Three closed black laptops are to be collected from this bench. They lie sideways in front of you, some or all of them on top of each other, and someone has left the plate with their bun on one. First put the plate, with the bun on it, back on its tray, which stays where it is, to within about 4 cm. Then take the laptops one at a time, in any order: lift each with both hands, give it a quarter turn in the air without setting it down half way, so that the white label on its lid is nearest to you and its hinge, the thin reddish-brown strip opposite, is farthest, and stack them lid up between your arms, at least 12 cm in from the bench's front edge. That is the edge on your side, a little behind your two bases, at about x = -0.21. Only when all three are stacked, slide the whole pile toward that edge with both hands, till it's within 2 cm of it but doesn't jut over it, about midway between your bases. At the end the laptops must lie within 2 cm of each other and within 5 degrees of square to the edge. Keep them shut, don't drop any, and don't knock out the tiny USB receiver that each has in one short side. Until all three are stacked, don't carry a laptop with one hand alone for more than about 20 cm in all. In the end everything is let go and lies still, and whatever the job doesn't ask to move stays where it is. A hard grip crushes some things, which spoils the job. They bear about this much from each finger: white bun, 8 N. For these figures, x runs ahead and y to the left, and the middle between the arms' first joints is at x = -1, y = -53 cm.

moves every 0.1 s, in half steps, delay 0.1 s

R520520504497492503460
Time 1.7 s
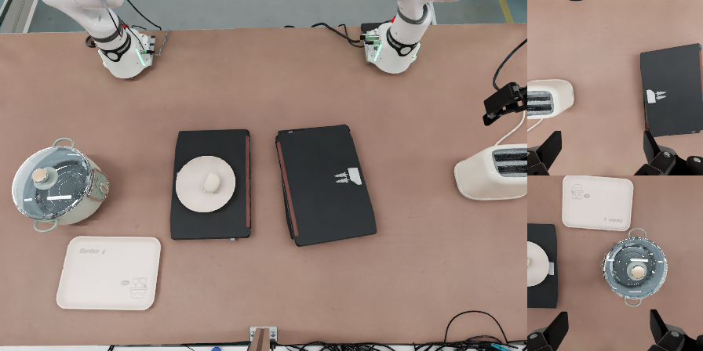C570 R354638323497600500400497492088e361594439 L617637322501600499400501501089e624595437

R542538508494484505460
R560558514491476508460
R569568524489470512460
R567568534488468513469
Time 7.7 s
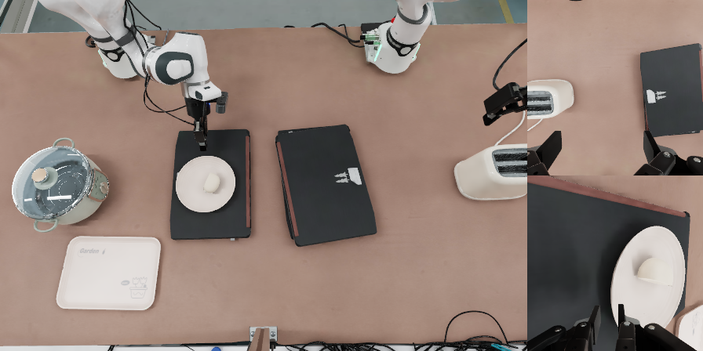C570 R447745359501578437503437422023e380601424 L617637322501600499400501501089e624595437

R509498492
R507498493
R506498498
hold
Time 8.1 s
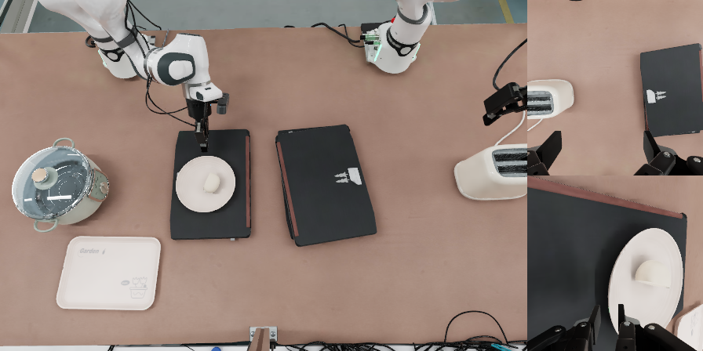C570 R448745358501576436502436424023e381602423 L617637322501600499400501501089e624595437

hold
hold
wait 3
R501516489
R503530476
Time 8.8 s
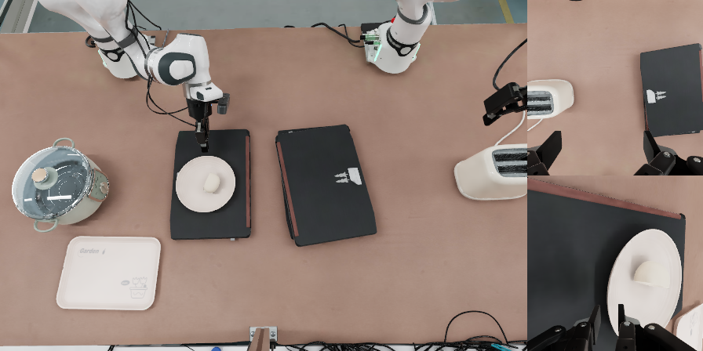C570 R448745358501576435502435424023e381602423 L617637322501600499400501501089e624595437

R505540466
R509546462
R511540467
R510532472
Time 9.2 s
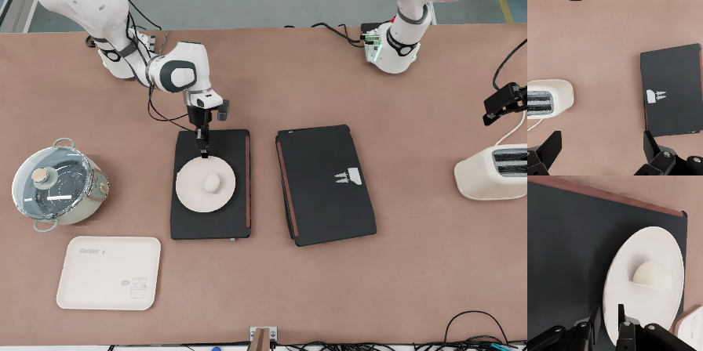C570 R448749353501576435502435424023e382605418 L617637322501600499400501501089e624595437

R508520482
R508508491
R504502499500500500476
R503498503500500500476
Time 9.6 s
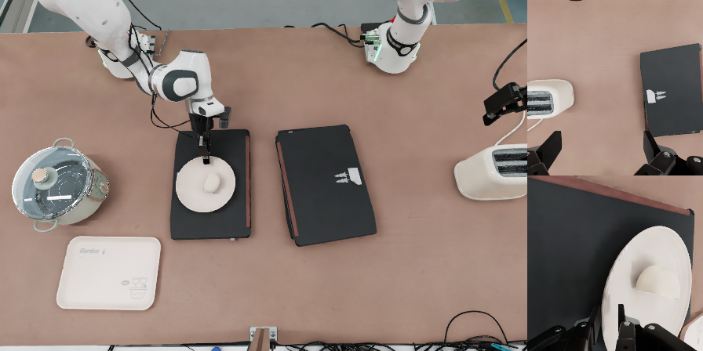C570 R449753350501577436502436423023e382609413 L617637322501600499400501501089e624595437

R501498504500500500477
R501498504500500500493
R500498503500500500494
R500498503500500500494
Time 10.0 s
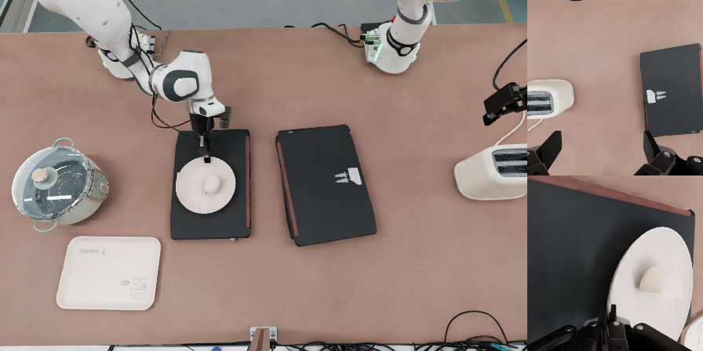C570 R449753350501577436502436423006e382609413 L617637322501600499400501501089e624595437

R500492503
R501488504
R500476503
R498464504
R498446504
R498428504
R497434505
R491448505
R485466510
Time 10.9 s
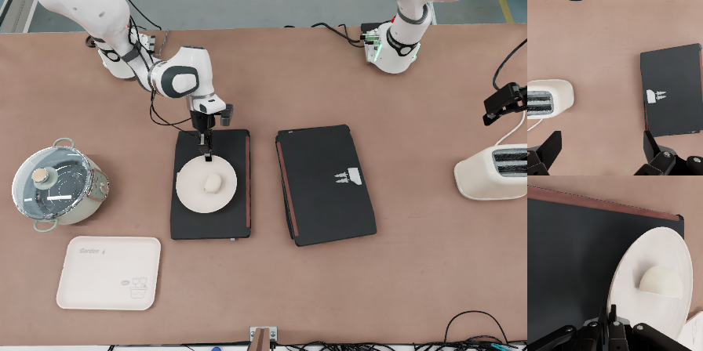C570 R452746349502576435500435424006e382606416 L617637322501600499400501501089e624595437

R481480514502498506494
R481484514504498504494
R481484514504498504494
R484482512
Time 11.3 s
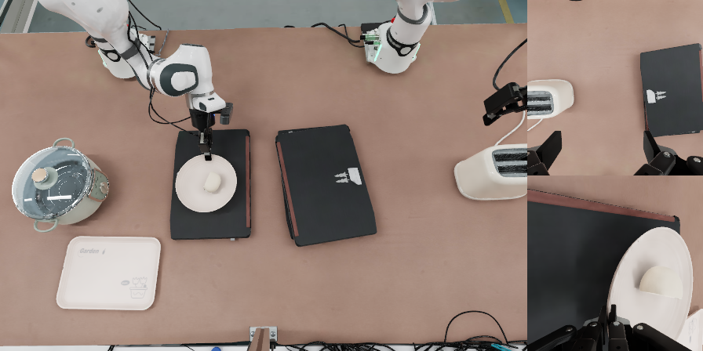C570 R451746350502577436500436423006e381605418 L617637322501600499400501501089e624595437

R487484506
R493488504
R499494501
hold
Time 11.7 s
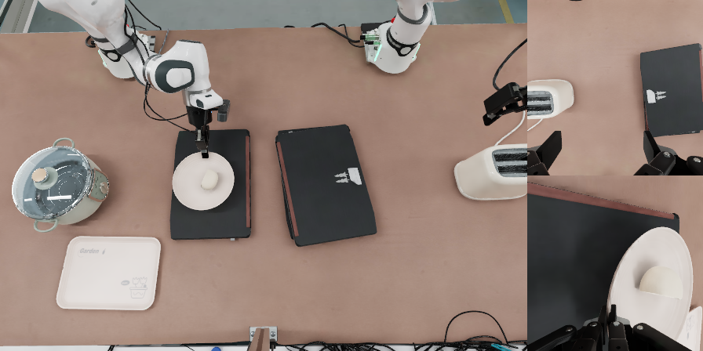C570 R449743351501577436502436423006e380603421 L617637322501600499400501501089e624595437

R504504499
R503506497
R503506497
R503506497
R503506497
R503506497
R504506499
R504506499
R491502487
R480498475
R462494454500504500494
R450488437500506500494
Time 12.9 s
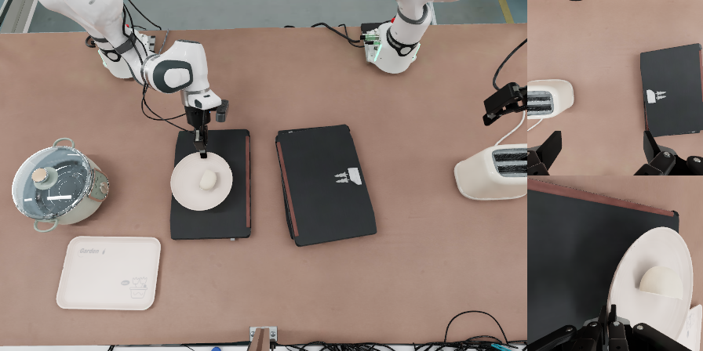C570 R447743350501577436501436423006e379603421 L617637322501600499400501501089e624595437

R445486423497512500494
R446486417497516500494
R455490425497516500494
R458494428499518499494
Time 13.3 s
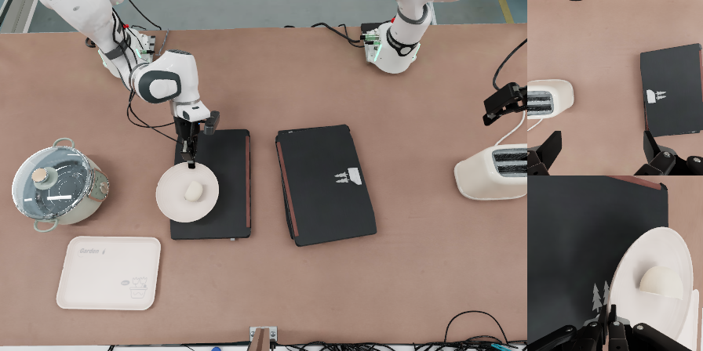C570 R436742338495577436495436424006e376603419 L617637322501600499400501501089e624595437

R458500425500520500494
R459504427500520500494
R455506422500522500494
R451508418500524500494
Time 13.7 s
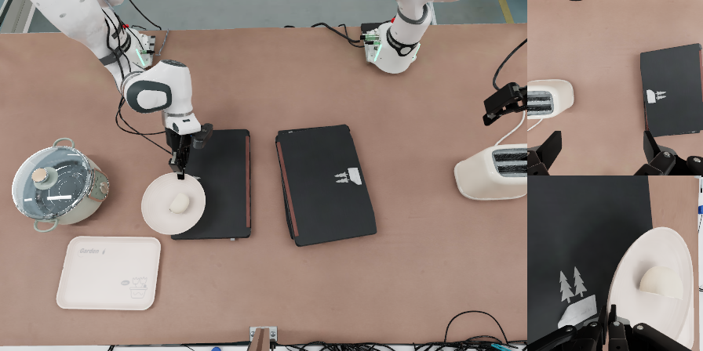C570 R429741329489577437487436424006e374605416 L617637322501600499400501501089e624595437

R452508422499522501494
R451506418499524501494
R450506416500524503494
R452506422500524503494
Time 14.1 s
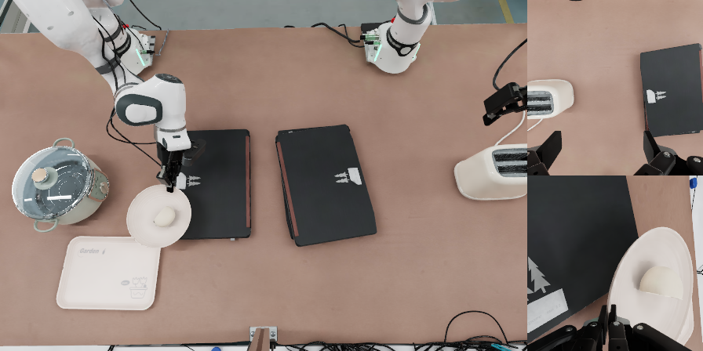C570 R422741319483577438479436426006e373607412 L617637322501600499400501501089e624595437

R451506418500524503494
R448508417500524503494
R451508420500522503494
R450508419500524503494
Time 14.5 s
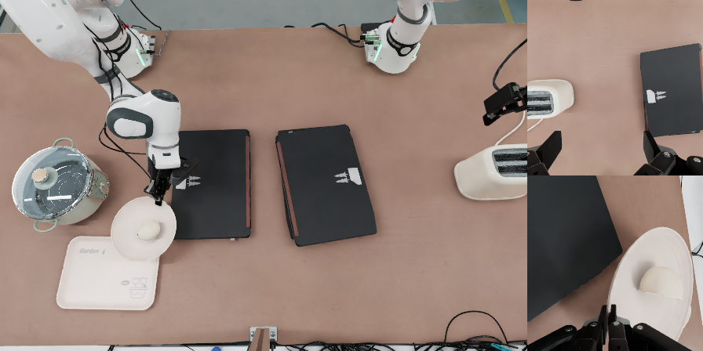C570 R413741307475577442469437429006e371610407 L617637322501600499400501501089e624595437

R447508416500524503494
R451508420498524504494
R450508419498524504494
R448510417500524503494
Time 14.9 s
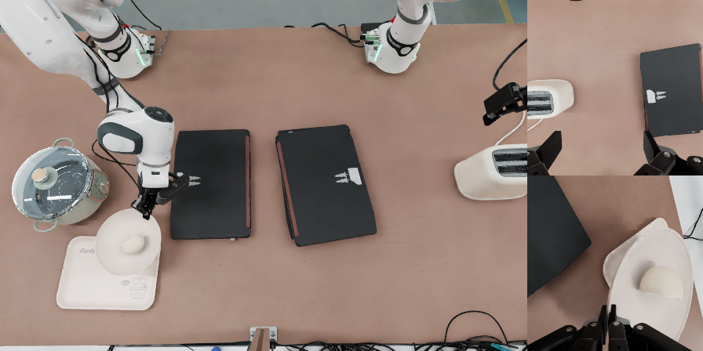C570 R405741296468577445461436434006e369615403 L617637322501600499400501501089e624595437

R451510420500524503494
R448514417500524503494
R447520416500524503494
R452522422500522503494
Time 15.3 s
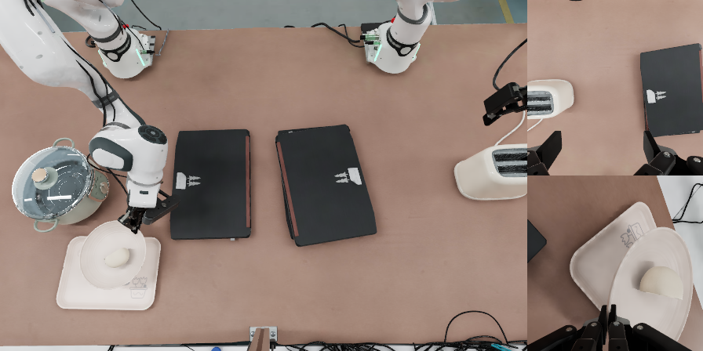C570 R397741286462577449453436439006e368620398 L617637322501600499400501501089e624595437

R458540428501520504494
R460556434501520504494
R475570453501514504494
R486576469501508504494
